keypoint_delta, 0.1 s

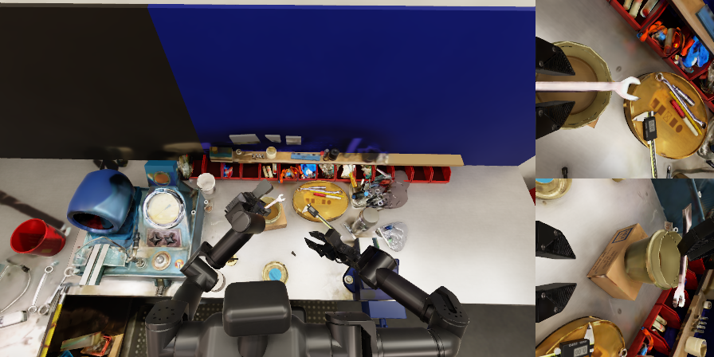R 181 1230 323, -58 65 50, 66 0 75, 28. L -16 1183 447, 39 88 26, 59 -2 -80, 30. Camera 1402, 0 89 45, 100 1 0

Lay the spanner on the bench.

R500500500497500497503500504 L472476507482499529517497481
